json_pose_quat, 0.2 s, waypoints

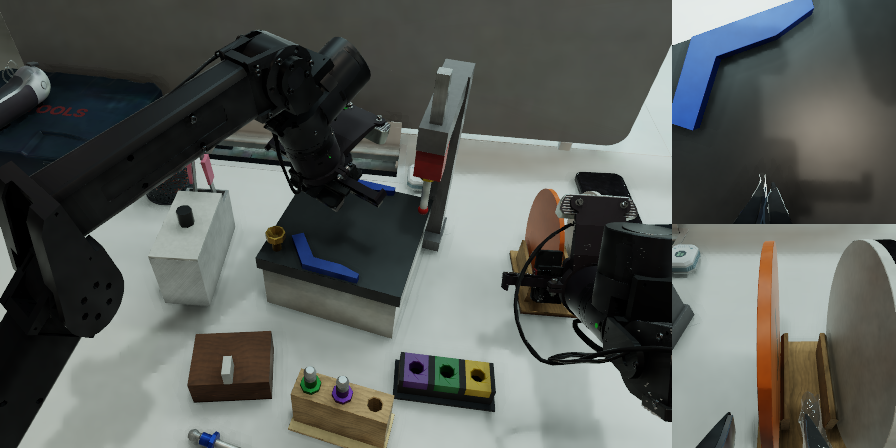R 448 -255 123, 86 9 -50, 11 -99 -1, 30. L 479 34 143, 32 -17 -93, -47 -88 -1, 0. Camera -26 -71 606, 70 15 -70, 20 -98 0
{"right": {"position": [0.448, -0.255, 0.123], "rotation": [0.029, -0.866, -0.044, -0.498], "gripper": 0.030}, "left": {"position": [0.479, 0.034, 0.143], "rotation": [0.042, 0.953, -0.240, 0.180], "gripper": 0.000}}

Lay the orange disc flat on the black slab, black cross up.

{"right": {"position": [0.455, -0.255, 0.124], "rotation": [0.025, -0.865, -0.046, -0.498]}}
